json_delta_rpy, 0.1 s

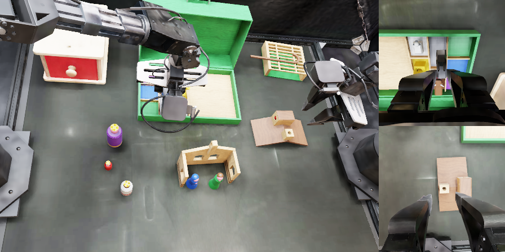R 67 -221 151, 0 34 -94, 100 1 0, 32. L 179 81 67, 16 1 -99, 2 100 2, 15. Camera -260 191 700, 46 -21 -86, -10 -98 19

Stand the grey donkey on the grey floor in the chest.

{"right": {"grip": 0.59}, "left": {"position": {"x": 0.3, "y": -0.3, "z": -0.2}, "grip": 0.00}}
